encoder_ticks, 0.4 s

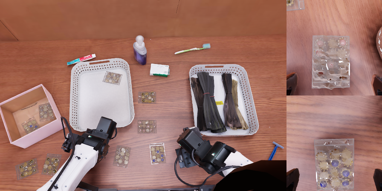R joints 46 64 29 -42 8 31, 152 -130 52, 25 6 -97, 23 -97 0, 83. L joints -19 69 29 -46 -28 -93, 181 271 53, 20 43 -88, 95 -29 8, 84. Camera 6 58 896, 42 -1 -91, -3 -100 0
2568,2773,2373,1573,2138,2402,83,1829,2837,2374,1520,1728,993,84

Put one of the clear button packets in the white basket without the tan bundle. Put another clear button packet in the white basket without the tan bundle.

2566,2843,2297,1707,2140,2413,84,1833,2939,2294,1683,1736,1013,84
